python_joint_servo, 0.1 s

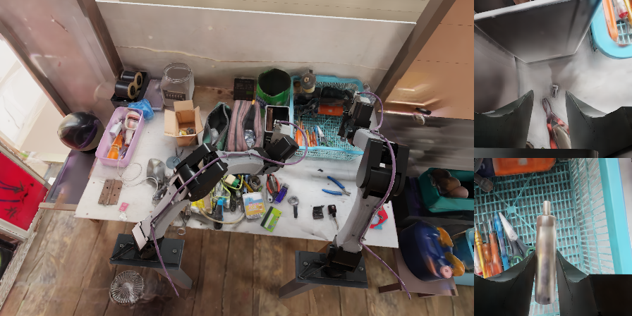R joints -9 121 78 3 1 1, 533 -385 114, 76 -14 -64, -18 -98 0, 23. L joints -53 133 94 -7 -32 -29, 400 -102 88, 77 -14 -62, -19 -98 -1, 39. Camera -179 7 1031, 50 3 -86, 9 -100 2
right.servo_j([-0.158, 2.104, 1.355, 0.055, 0.020, 0.013])
right.gripper.move(0.023)
left.servo_j([-0.920, 2.327, 1.643, -0.130, -0.559, -0.502])
left.gripper.move(0.039)

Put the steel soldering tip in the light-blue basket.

right.servo_j([-0.158, 2.108, 1.356, 0.063, 0.021, 0.013])
right.gripper.move(0.000)
left.servo_j([-0.919, 2.328, 1.644, -0.130, -0.554, -0.499])
